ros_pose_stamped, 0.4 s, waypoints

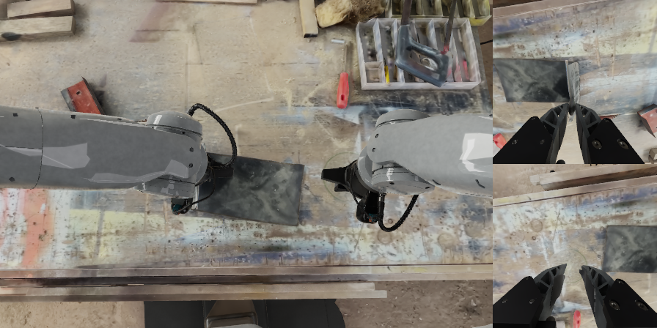R 277 -258 96, -1 0 -100, 22 98 0, 28. L 332 40 109, 17 -4 -99, 23 97 0, 9. Camera 150 -29 839, 25 -3 -97, -8 -100 2
right_pose: {position: {x: 0.2774, y: -0.2578, z: 0.0963}, orientation: {x: -0.110, y: -0.994, z: 0.000, w: 0.003}}
right_gripper: {position: 0.0284}
left_pose: {position: {x: 0.3317, y: 0.0405, z: 0.1093}, orientation: {x: 0.113, y: 0.990, z: -0.009, w: 0.086}}
left_gripper: {position: 0.0088}

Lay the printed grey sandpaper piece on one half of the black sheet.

right_pose: {position: {x: 0.2773, y: -0.2578, z: 0.0963}, orientation: {x: -0.110, y: -0.994, z: 0.000, w: 0.003}}
left_pose: {position: {x: 0.3263, y: 0.0130, z: 0.1116}, orientation: {x: 0.109, y: 0.990, z: -0.010, w: 0.084}}
left_gripper: {position: 0.0000}
